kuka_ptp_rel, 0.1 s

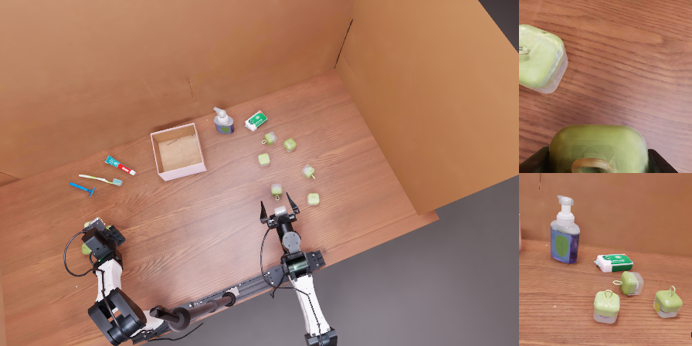R joints -3 2 1 -4 1 -10, 242 -269 196, 99 -8 -7, -7 -98 18, 91. L joints 17 94 45 -2 1 0, 383 360 82, 62 16 -77, 27 -96 1, 45. Camera 3 -113 1429, 28 -11 -95, -37 -93 0

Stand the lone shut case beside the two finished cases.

L: PTP_REL {A1 0.23, A2 0.65, A3 0.11, A4 0.27, A5 -0.01, A6 0.17}
L: GRIP(35.0)
